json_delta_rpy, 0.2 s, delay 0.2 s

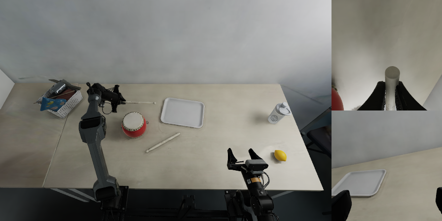R 179 -279 203, 98 13 -16, 10 -97 -20, 100. L 521 329 86, 30 -44 -85, 94 1 33, 13. Camera -144 35 1022, 55 3 -84, 4 -100 -1

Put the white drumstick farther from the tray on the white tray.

{"left": {"position": {"x": 1.0, "y": 0.3, "z": 0.4}, "rotation": {"roll": -0.2, "pitch": -0.1, "yaw": 0.1}, "grip": 0.00}}
